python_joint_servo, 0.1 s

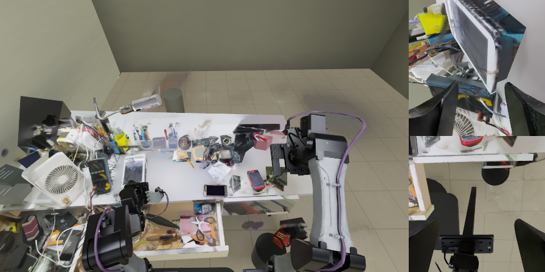R joints -12 86 109 -87 -6 -10, 275 -277 304, 46 1 -89, -1 -100 -1, 87. L joints 16 93 20 48 7 93, 368 350 65, 90 13 -42, -41 -6 -91, 54. Camera -88 14 886, 69 -1 -73, -3 -100 -1
right.servo_j([-0.213, 1.498, 1.911, -1.517, -0.099, -0.168])
right.gripper.move(0.087)
left.servo_j([0.275, 1.625, 0.346, 0.843, 0.125, 1.627])
left.gripper.move(0.054)

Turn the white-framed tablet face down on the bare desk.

left.servo_j([0.307, 1.739, 0.351, 0.942, 0.155, 1.637])
left.gripper.move(0.040)
